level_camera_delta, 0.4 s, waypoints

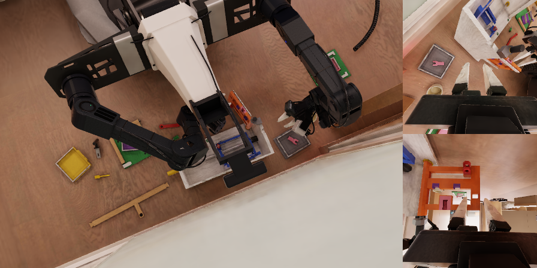R 100 1354 336, 59 70 40, -56 0 83, 33. L 310 1305 237, -55 77 -32, -80 -38 46, 26. Camera 1494, 0 99 15, 100 0 0

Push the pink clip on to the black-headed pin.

R500500500500500500501 L521532487529460492501
